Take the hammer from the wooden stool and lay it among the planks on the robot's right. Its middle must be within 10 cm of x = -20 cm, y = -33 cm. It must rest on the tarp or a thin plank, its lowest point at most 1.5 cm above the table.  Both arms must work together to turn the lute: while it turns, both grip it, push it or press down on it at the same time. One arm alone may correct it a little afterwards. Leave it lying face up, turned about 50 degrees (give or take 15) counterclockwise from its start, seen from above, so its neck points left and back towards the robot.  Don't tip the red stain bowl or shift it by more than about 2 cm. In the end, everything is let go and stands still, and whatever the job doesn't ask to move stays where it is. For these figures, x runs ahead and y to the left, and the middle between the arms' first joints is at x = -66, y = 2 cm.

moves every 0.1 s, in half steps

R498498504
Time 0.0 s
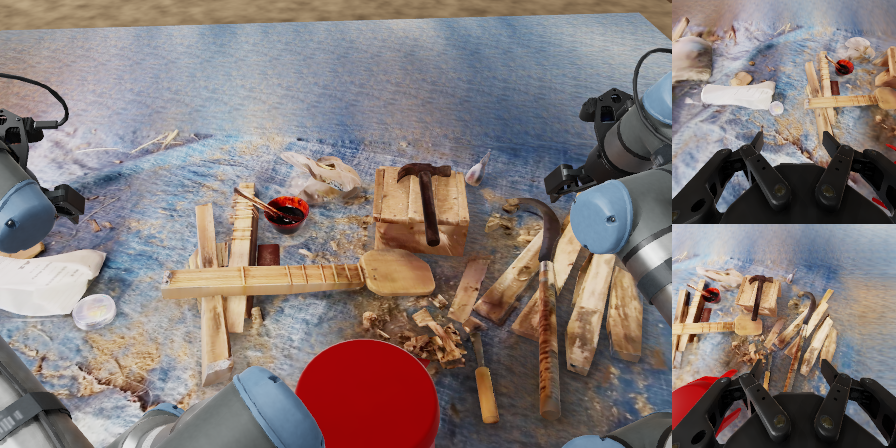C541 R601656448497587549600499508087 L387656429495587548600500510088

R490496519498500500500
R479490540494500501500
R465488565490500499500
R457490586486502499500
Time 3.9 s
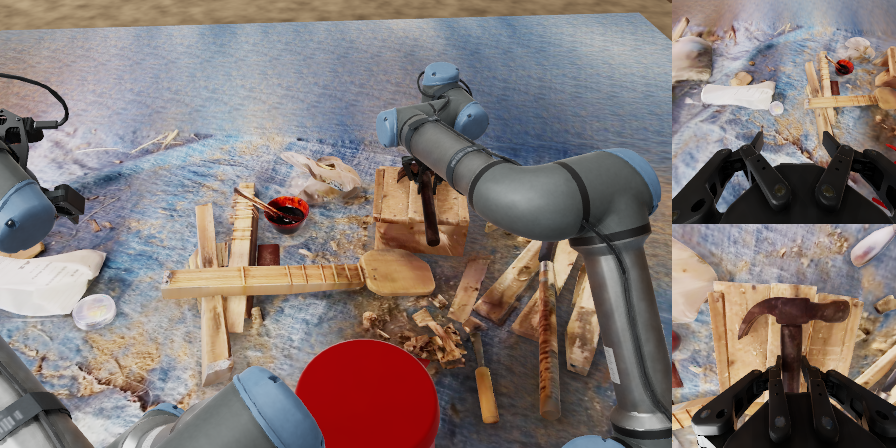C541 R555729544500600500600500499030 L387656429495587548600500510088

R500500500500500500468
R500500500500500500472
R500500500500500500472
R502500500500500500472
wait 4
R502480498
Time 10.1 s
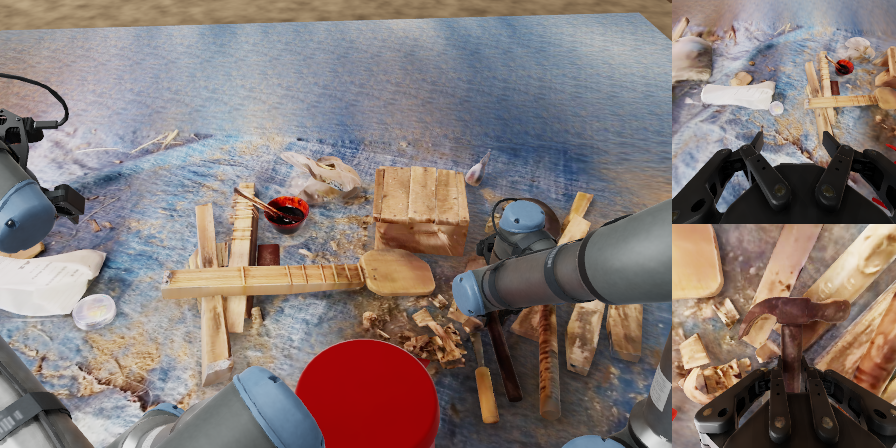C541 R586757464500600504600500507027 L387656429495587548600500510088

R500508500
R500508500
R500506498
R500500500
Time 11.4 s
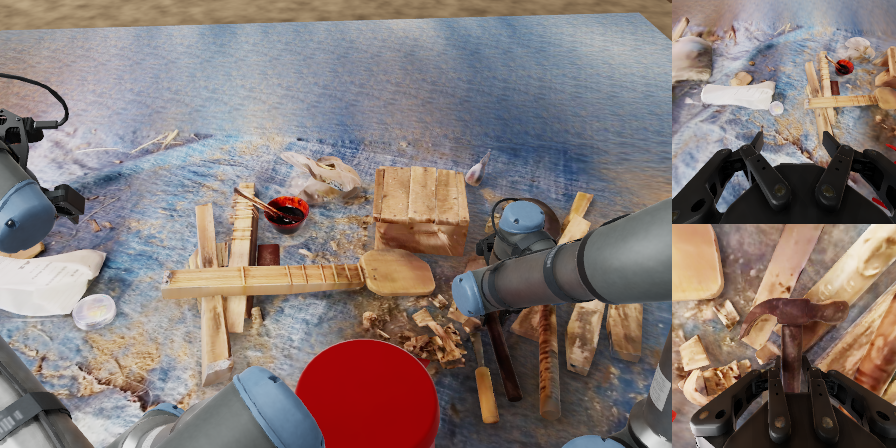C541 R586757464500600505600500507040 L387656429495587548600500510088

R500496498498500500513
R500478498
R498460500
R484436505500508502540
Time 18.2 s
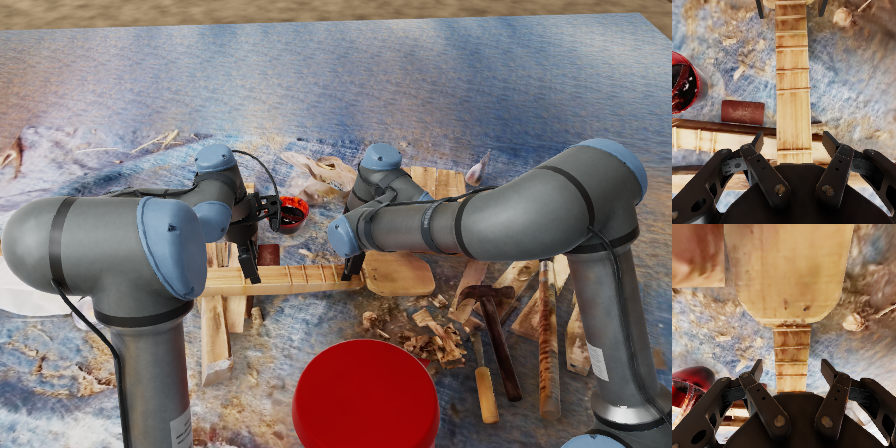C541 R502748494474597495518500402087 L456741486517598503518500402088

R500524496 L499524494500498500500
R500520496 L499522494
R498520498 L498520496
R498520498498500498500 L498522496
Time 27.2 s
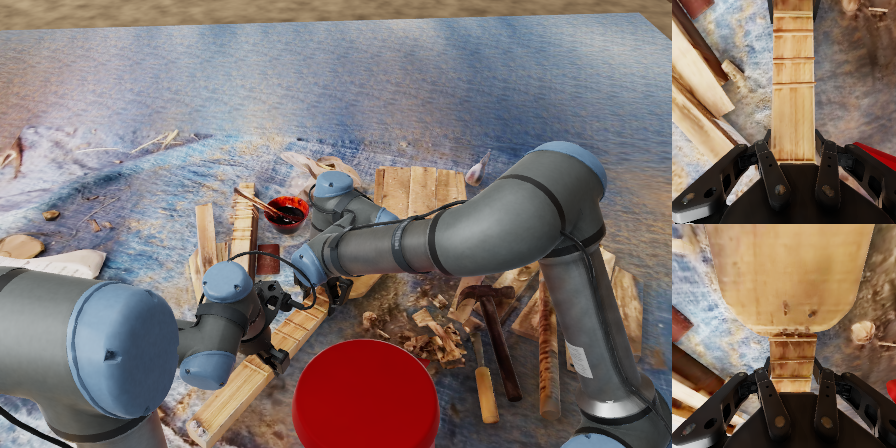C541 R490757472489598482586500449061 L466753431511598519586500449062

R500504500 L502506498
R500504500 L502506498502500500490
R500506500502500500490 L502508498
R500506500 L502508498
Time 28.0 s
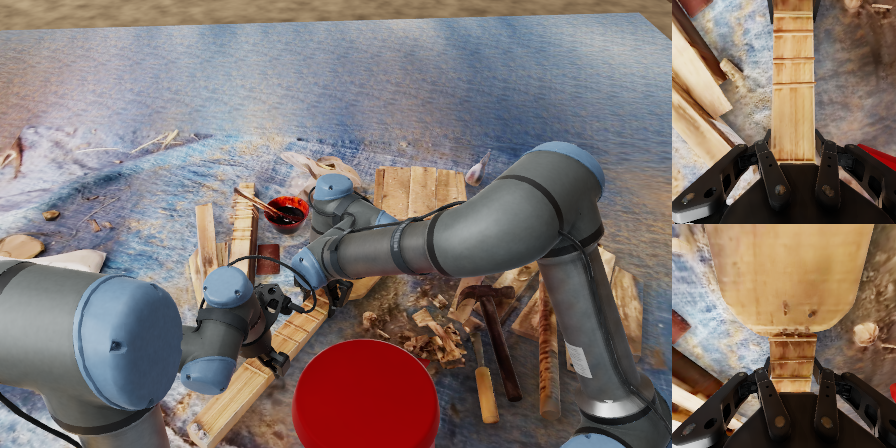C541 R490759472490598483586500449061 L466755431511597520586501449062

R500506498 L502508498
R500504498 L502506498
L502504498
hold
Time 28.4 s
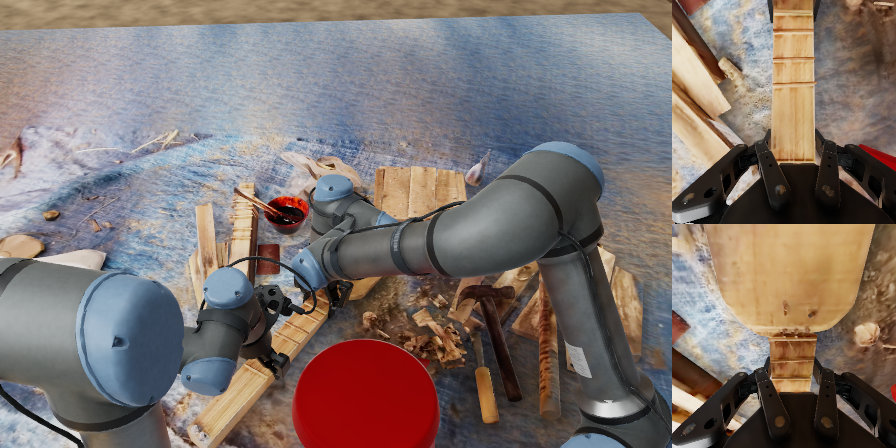C541 R490759472490598483586500449061 L466756431511597520586501449062

hold
R500500500500500498519 L500500498500500498519
R500500500500500498519 L500498498500500498519
R500498500500500498519 L500496500500500498519
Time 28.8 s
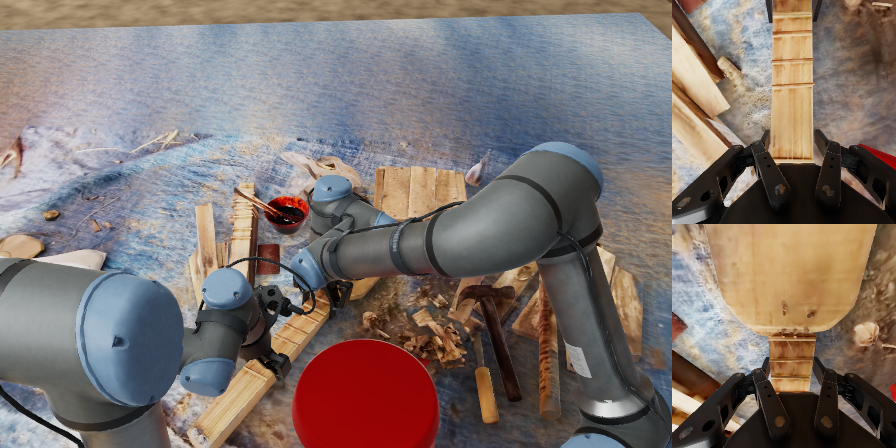C541 R490759471490598482586499449072 L466756431512597520586500449075

R498494502500500500514 L500494500500500500511
R498476502 L500476500
R498456502 L500458500
R498422502 L500426502
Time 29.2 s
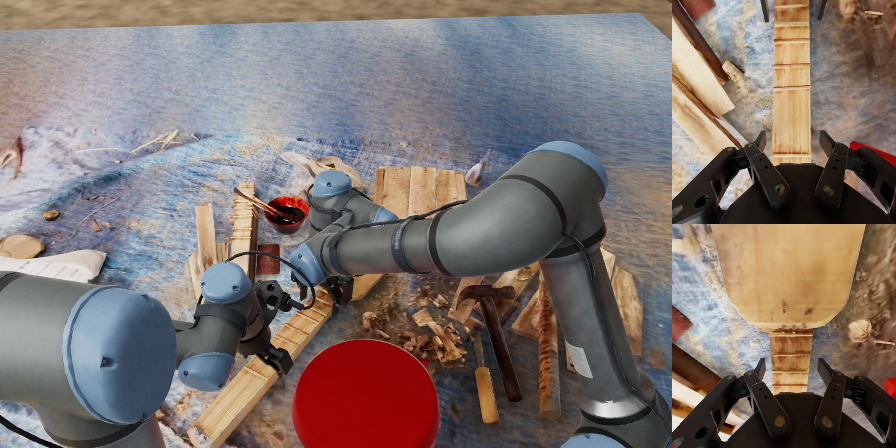C541 R491755471491598482586498449079 L466751431512597520586500449081

R498402502 L500410502
R498386502502500502508 L500392502500500500508
R498386502502500502507 L500390500500500500508
R498404502502500502507 L498408500500500500507
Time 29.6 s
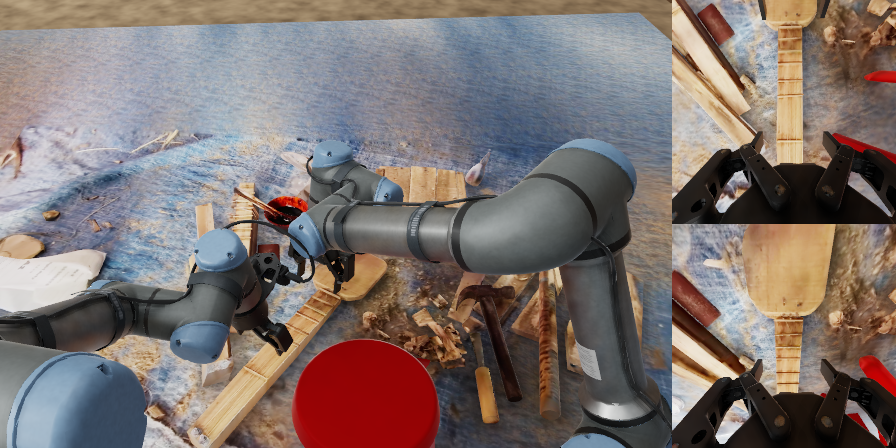C541 R491739471491598482586499449087 L466735431512597519586500449088

R498424504 L498430500
R498458502 L498466500
R498478502 L500484502
R500494502
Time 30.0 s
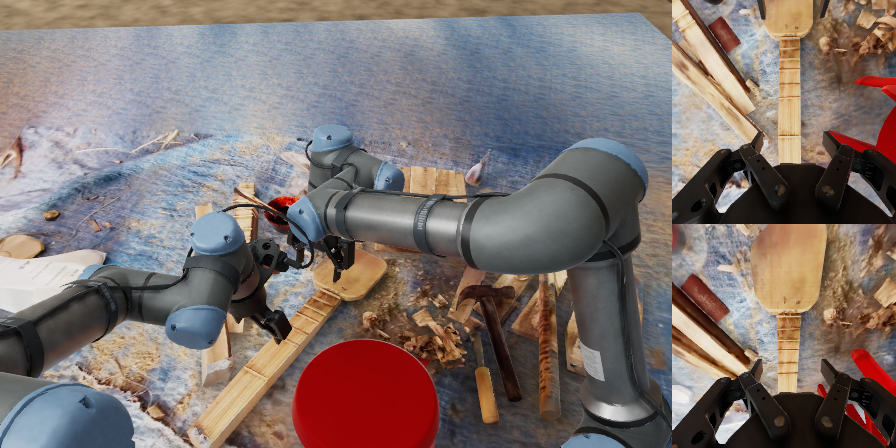C541 R490730471490598482586499449087 L466726431512597520586500449088

R500494502
R500494502
R500496502
R500494502
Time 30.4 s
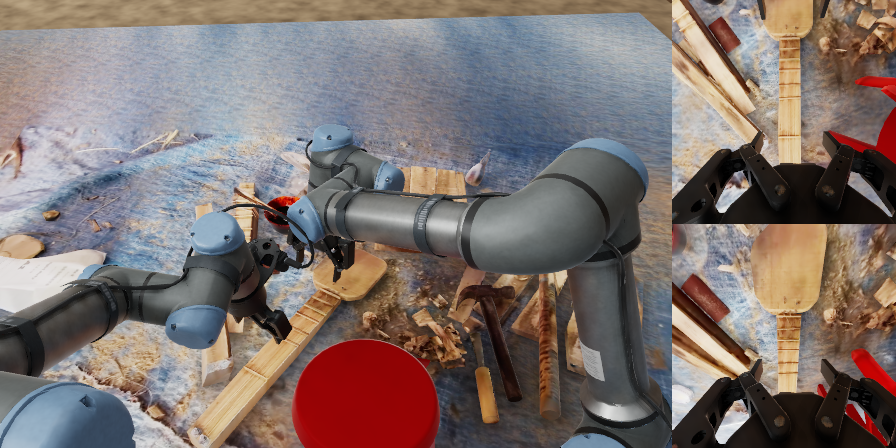C541 R490730471490598483586499449087 L466726431512597520586500449088

R500496502
R500496502
R500496502
R500496502
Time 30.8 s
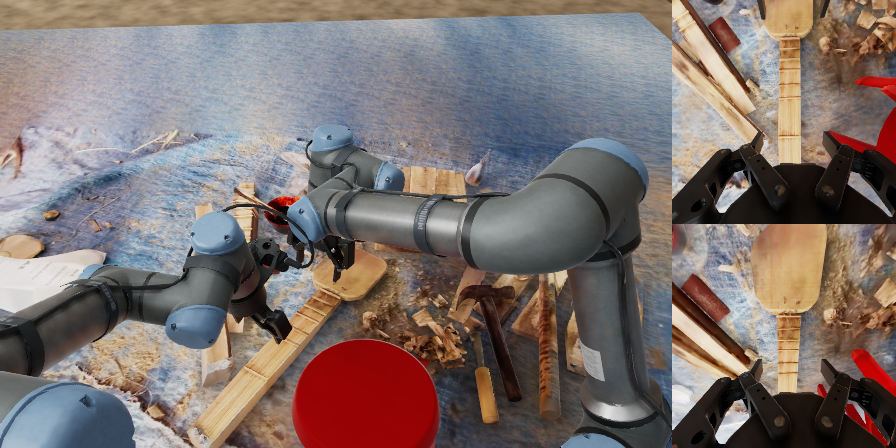C541 R490730471490598483586499449087 L466726431512597520586500449088

R500496502
hold
hold
hold
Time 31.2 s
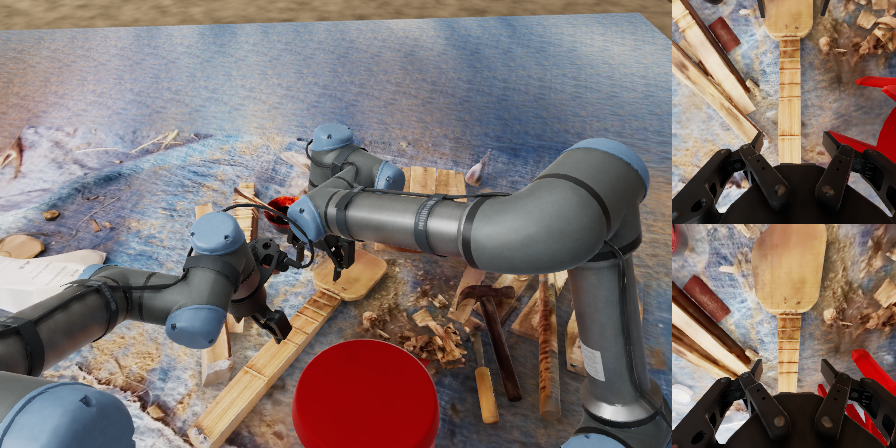C541 R490729472490598483586500449087 L466726431512597520586500449088

hold
hold
hold
hold
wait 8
done
